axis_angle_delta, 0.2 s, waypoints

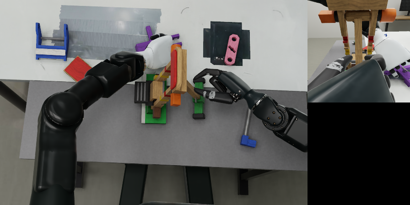R 452 -76 158, 0 99 -11, 100 0 -2, 23, tips -12 73 196, -5 114 195, -15 81 136, -37 91 130, -58 103 126. L 590 31 11, 25 8 -97, 30 -96 0, 13, tips 19 66 196, 27 134 186, 33 95 136, 54 101 128, 77 112 122. Camera 129 26 1140, 26 1 -96, 3 -100 0

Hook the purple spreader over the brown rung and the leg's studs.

right position: 0.0 0.0 0.0; gripper: 3.0; thumb: 0.0 0.1 0.0; index: 0.0 0.0 0.0
left position: -0.1 1.0 0.7; rotation: 0.44 0.57 -0.69 0.4; gripper: 0.0; index: 0.0 0.0 0.0
